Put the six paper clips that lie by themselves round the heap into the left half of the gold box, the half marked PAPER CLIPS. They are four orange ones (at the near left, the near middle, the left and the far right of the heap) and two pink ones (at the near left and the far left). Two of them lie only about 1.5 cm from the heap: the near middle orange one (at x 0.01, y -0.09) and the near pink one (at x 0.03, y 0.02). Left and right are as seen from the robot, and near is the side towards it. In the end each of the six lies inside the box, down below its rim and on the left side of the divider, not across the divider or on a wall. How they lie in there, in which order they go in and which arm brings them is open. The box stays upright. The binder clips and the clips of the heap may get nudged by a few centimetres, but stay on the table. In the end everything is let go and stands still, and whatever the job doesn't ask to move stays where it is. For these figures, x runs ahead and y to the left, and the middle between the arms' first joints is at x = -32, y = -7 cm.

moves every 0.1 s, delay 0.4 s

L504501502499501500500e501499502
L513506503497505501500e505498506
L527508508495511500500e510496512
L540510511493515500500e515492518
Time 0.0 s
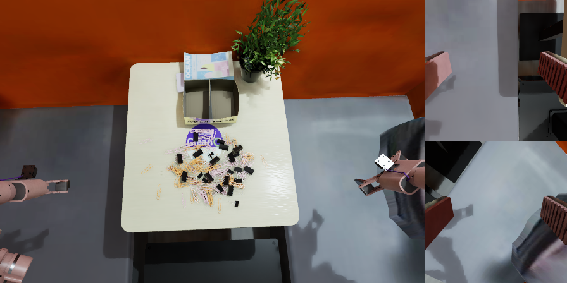C571 R615708300497595530576483563082e648679251 L396709289500596528600499502082e374683241

L549512512493517500500e519489522
L554513511493520501500e522486524
L555513508492521503500e525481526
L554512506492520504500e527478526
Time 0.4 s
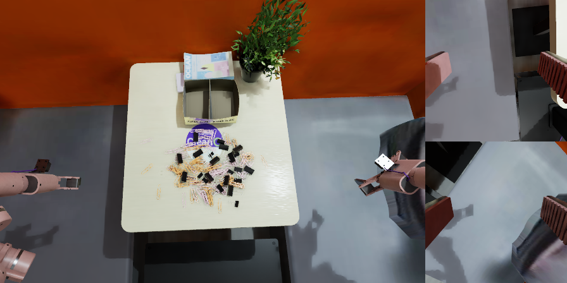C571 R615708300497595530576483563082e648679251 L405711293505597524600497491082e377681246

L549512505494518504500e527476524
L541512504495517505500e526476521
L533511504496515506500e525476518
L525509505498511506500e522477515
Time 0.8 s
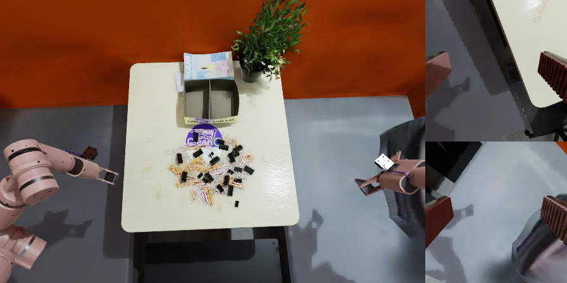C571 R615708300497595530576483563082e648679251 L430716299510599510592495461082e387673256

L516508504498509505500e518481511
L509506503499506504500e514485507
L504504502500503504500e508491504
L499503500499501503500e504497501
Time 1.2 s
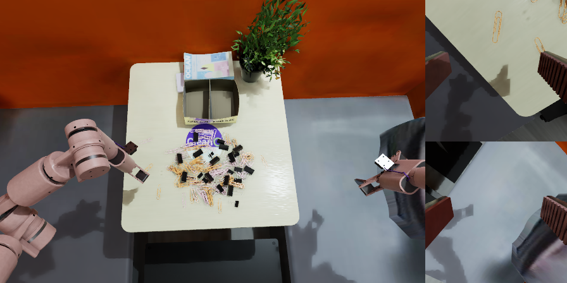C571 R615708300497595530576483563082e648679251 L449720302506600502580497441082e397663266

L497502499
L496503499
L496503498
L496503498
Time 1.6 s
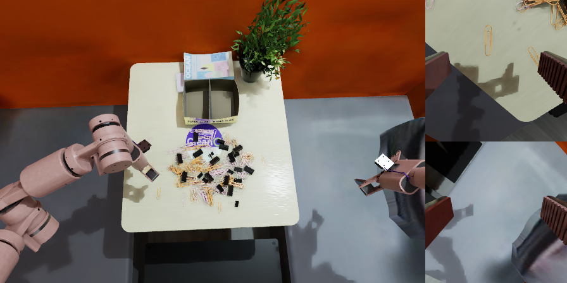C571 R615708300497595530576483563082e648679251 L454721304502600500576499435082e402657269

L498502499
hold
L500504502500501500460
L500506505500501500460
L500506506500501500460
L500507504500501500470
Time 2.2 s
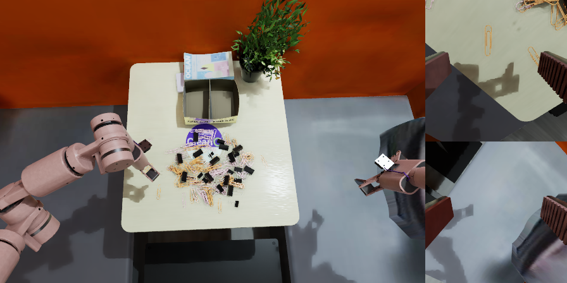C571 R615708300497595530576483563082e648679251 L454721304501600500576499435082e402657269

L500508503500501500485
L500508503500501500495
L500509502
L500509501
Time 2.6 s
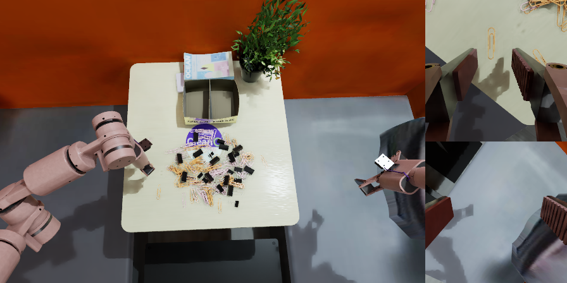C571 R615708300497595530576483563082e648679251 L453724306501600500575499433036e403657269

L499509501
L499506501500501500500
L500506500
L500507500
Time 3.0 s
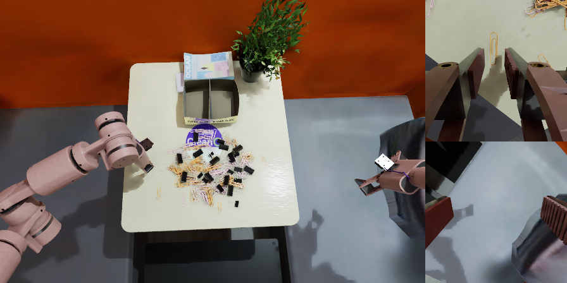C571 R615708300497595530576483563082e648679251 L453727307501600500574499433021e403658269

L499507499
L500507499
L500506500
L499505500
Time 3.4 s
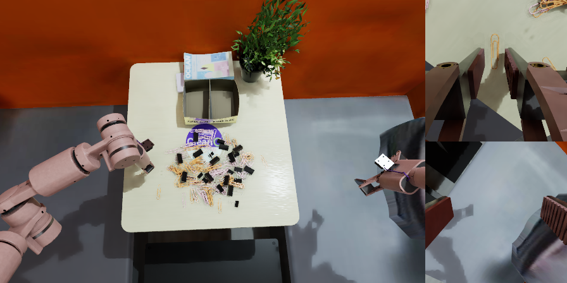C571 R615708300497595530576483563082e648679251 L453730308501600500573499432021e403659268

L499505500
L500504499
L500503499
L500503500
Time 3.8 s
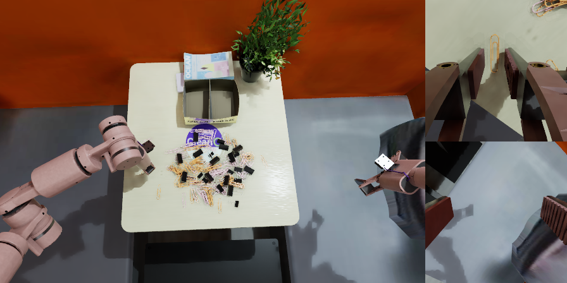C571 R615708300497595530576483563082e648679251 L453733308501600500573499432021e403660268

L500502500
L500502500
L500502500
L500502499
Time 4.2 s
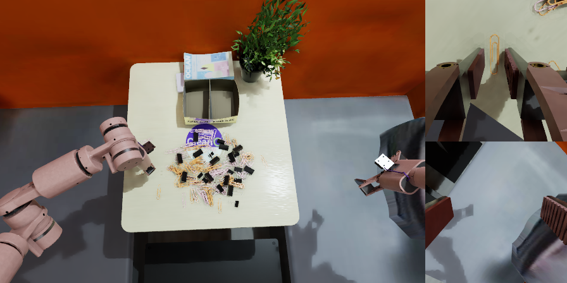C571 R615708300497595530576483563082e648679251 L453734308501600500573499432021e403661268

L500502499
L500502500
L499502500
L499502500
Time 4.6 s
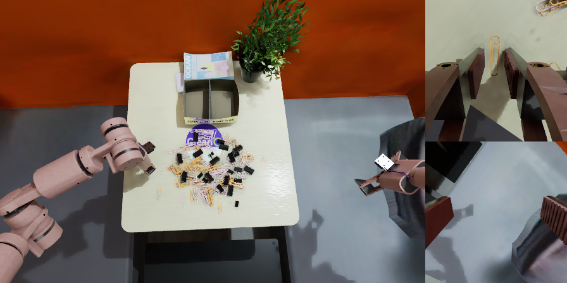C571 R615708300497595530576483563082e648679251 L453735308501600500573499432021e403661267

L500502500
L500502499
L500502500
L500502500
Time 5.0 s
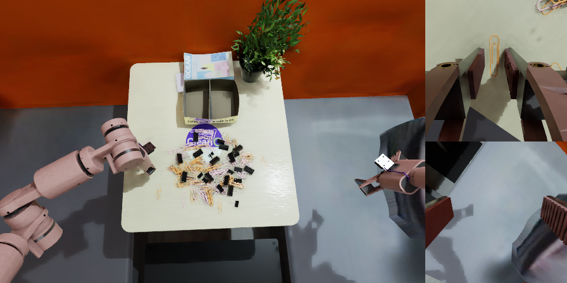C571 R615708300497595530576483563082e648679251 L453736308501600500573499432021e403662267

L500500500
hold
hold
hold
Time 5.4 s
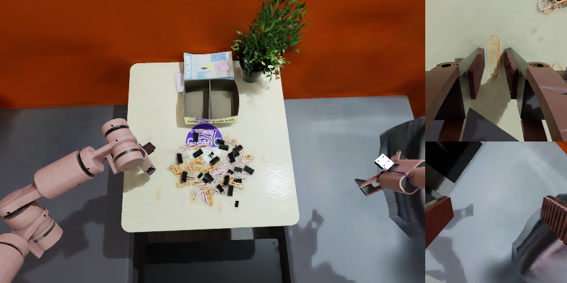C571 R615708300497595530576483563082e648679251 L453736308501600500574499432021e403662267

hold
hold
L500500500501500500493
L500500500501500500493
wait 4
L500501500499500501493
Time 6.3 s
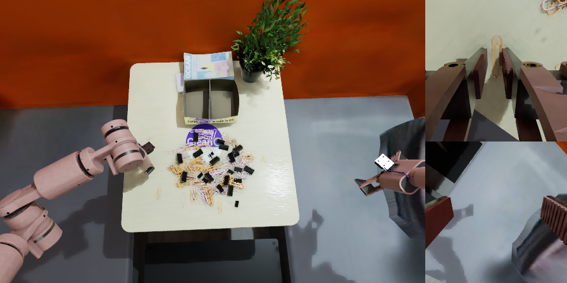C571 R615708300497595530576483563082e648679251 L453736308501600501574500433015e403662267

L500501500499500501493
hold
hold
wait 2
L500500499505500495500
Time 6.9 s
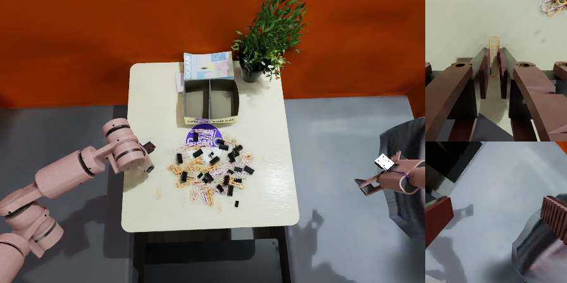C571 R615708300497595530576483563082e648679251 L453736308500600501574500433010e403662267

L500499499509500491500
L496501498509500491500
L497501497509500491500
L497501497508500491500
L497501497508500491500
L496502497509500492500
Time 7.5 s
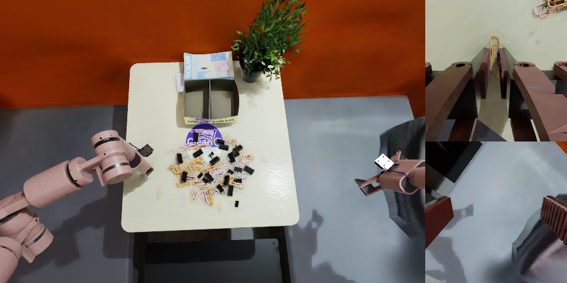C571 R615708300497595530576483563082e648679251 L454736308507599508573500432009e397666265

L496502497509500492500
L497498497504500495500
L497494497
L501483502
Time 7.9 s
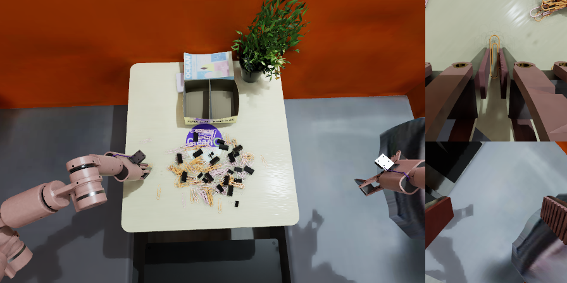C571 R615708300497595530576483563082e648679251 L454735308523594524573500432009e382674256

L503476504
L506473508
L508472510
L506483507
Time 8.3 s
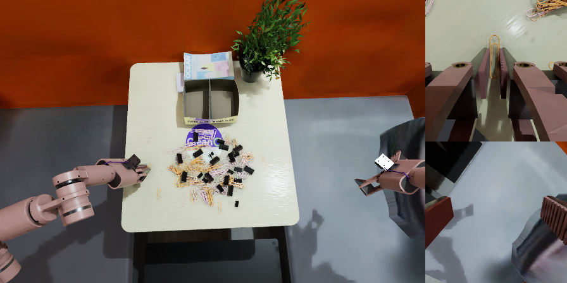C571 R615708300497595530576483563082e648679251 L453733307529591529573499432009e377677251

L502496502
hold
hold
hold
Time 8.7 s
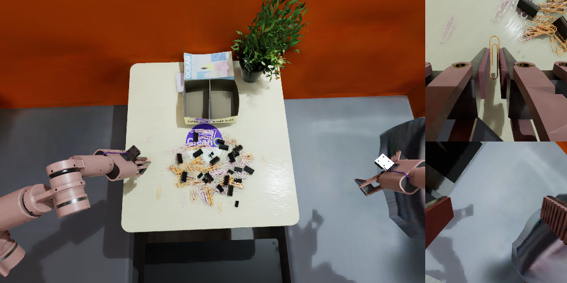C571 R615708300497595530576483563082e648679251 L455722310529591530573499431009e379672256

hold
L501498505501499500500e503501500
L506493519503496498500e510501502
L512487536505493496500e518501504
L516482548507491495500e528501506
L519478555507489495500e536500507
L519477557506488495500e543497507
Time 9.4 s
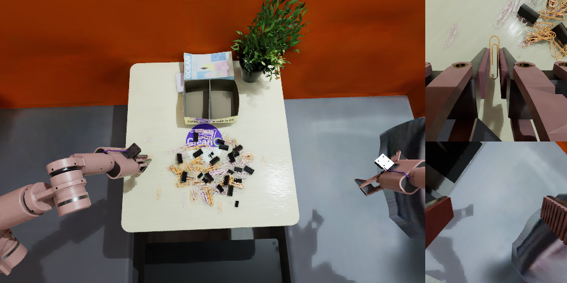C571 R615708300497595530576483563082e648679251 L456721312529591531574500433009e382671257

L521479553506488495500e546495505
L523484545504489495500e549493503
L525490534501491497500e551490501
L528496522499493498500e551486498
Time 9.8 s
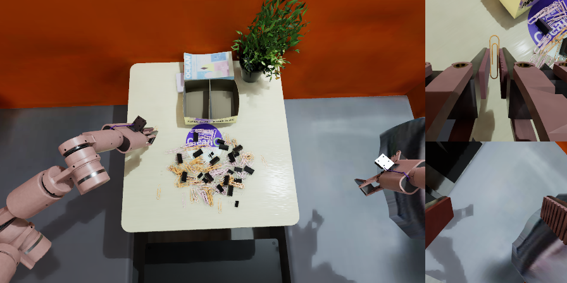C571 R615708300497595530576483563082e648679251 L461714334528585544584501446009e394672260

L532501511498496499500e548486495
L533507501497499501500e544485493
L533509493497501502500e538486492
L530508489497501502500e531488492
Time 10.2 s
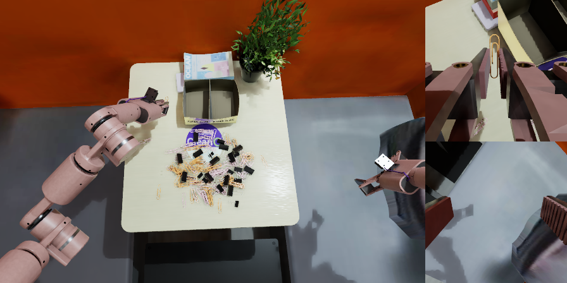C571 R615708300497595530576483563082e648679251 L468708352525582552591499459009e413669262

L523506489498502502500e522490493
L514503493e513495495
L506502497e505498498
hold
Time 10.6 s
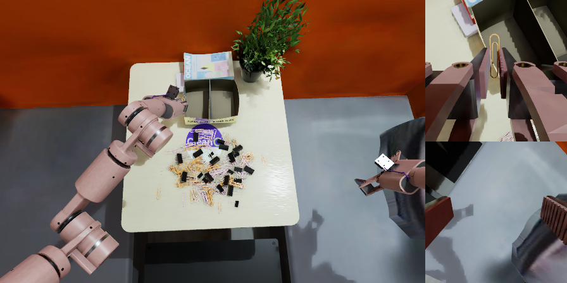C571 R615708300497595530576483563082e648679251 L483712354522584550592499462009e433662260

hold
hold
hold
L503504503
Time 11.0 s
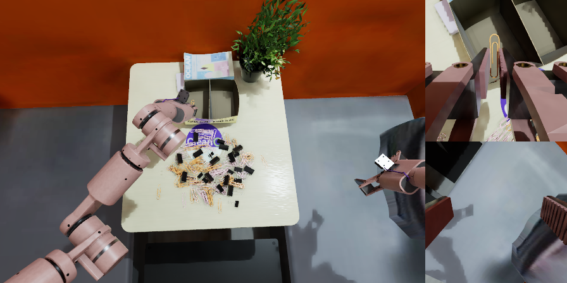C571 R615708300497595530576483563082e648679251 L488713352521585548592499460009e438660258

L506509506
L506509506501500499500
L504505504e495501503
L503508503501501500500
L503511506
L504512505501500499500
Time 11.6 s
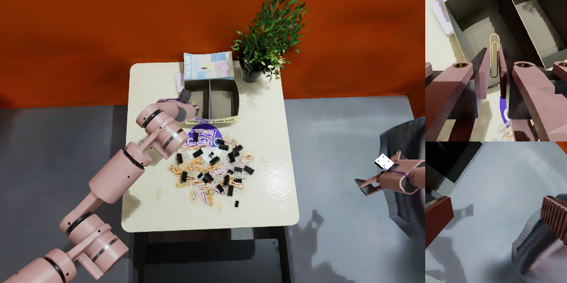C571 R615708300497595530576483563082e648679251 L490715353522584549592499460009e438659259

L504511504e498501501
L503513503
L502511503
L502511502
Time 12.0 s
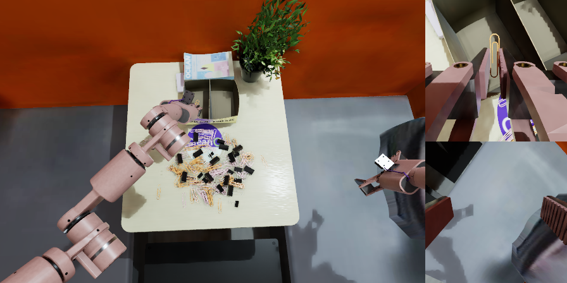C571 R615708300497595530576483563082e648679251 L491719355523584549591499459009e438658259

L501513501
L500508500
L500504500
L500504500
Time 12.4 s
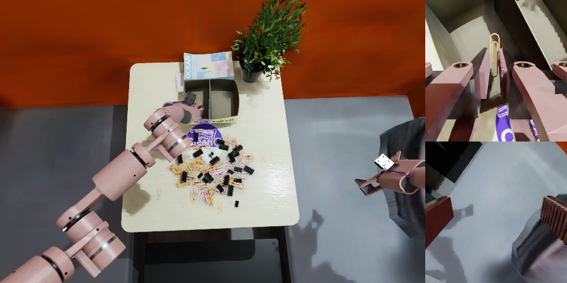C571 R615708300497595530576483563082e648679251 L493725357523583550591499459009e438657260

L500503500500500501506
L500501500500500500506
Le495502502
hold
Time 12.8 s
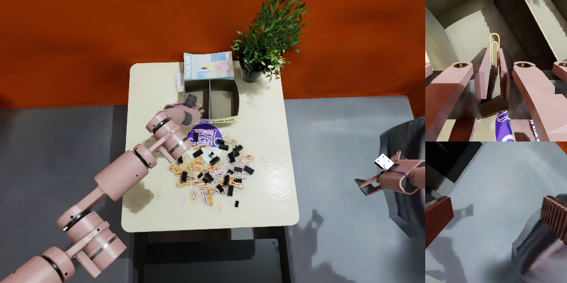C571 R615708300497595530576483563082e648679251 L493728357523583550591499459009e438656260

hold
hold
L500485499
L500469498
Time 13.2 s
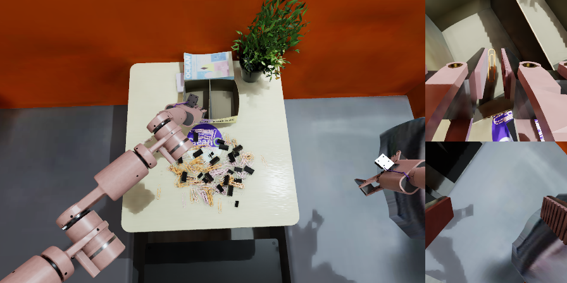C571 R615708300497595530576483563082e648679251 L494728357524583551591499459014e438656260

L496462495
L491459491
L482465484501500500507
L473470479501500500507
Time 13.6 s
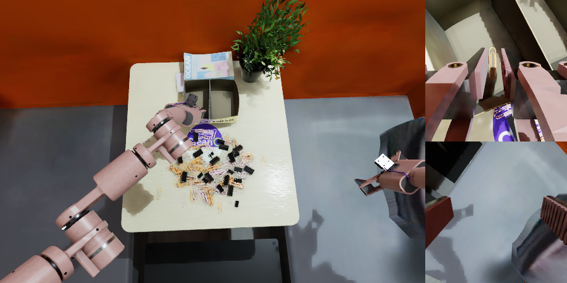C571 R615708300497595530576483563082e648679251 L494726356523583550591499459014e438656261

L484487487500500500505e484511502
L498498498e491500504
hold
hold
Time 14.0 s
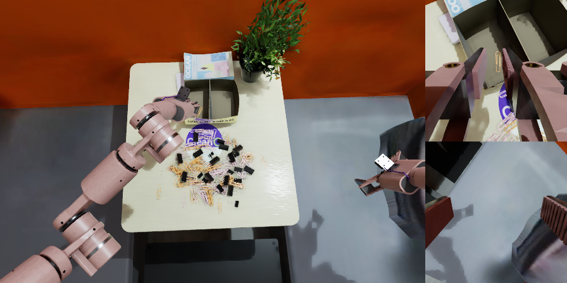C571 R615708300497595530576483563082e648679251 L488706351523583551591499459018e434661260

hold
hold
hold
hold
